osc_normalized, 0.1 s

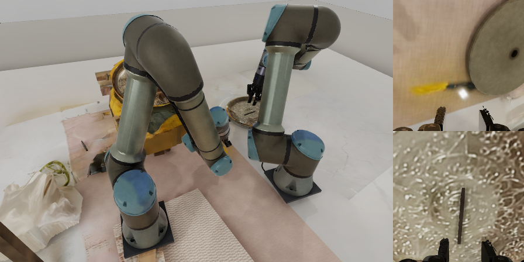R 543 -420 82, -10 27 -96, -97 -23 4, 35. L 314 -134 75, 46 -35 -82, 89 16 43, 35. Camera -428 258 810, 73 -25 -64, -32 -95 0

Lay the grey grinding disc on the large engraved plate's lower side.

[-0.024, 0.185, 0.006, 0.049, 0.093, 0.090, 0.21, 0.000, 0.000, 0.000, 0.000, 0.000, 0.000, 0.20]
